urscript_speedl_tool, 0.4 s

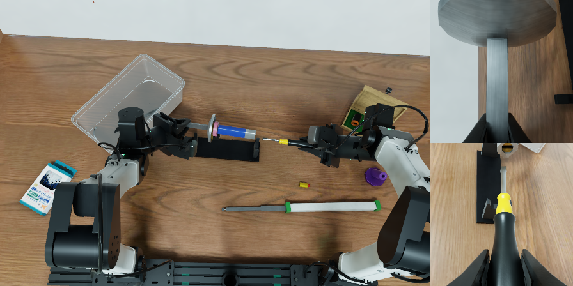R 247 784 345, -77 55 31, 17 -28 94, 24. L -66 793 409, 68 40 61, -6 87 -50, 14. Camera 933, 1 91 41, 100 -2 0

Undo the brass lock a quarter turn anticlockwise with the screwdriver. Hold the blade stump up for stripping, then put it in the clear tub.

speedl(in_tool([0.001, 0.001, -0.001, 0.00, 0.01, 0.01]), a=5) # right
rq_move(224) # right
speedl(in_tool([0.000, 0.000, 0.001, 0.01, -0.01, 0.00]), a=5) # left
rq_move(255) # left
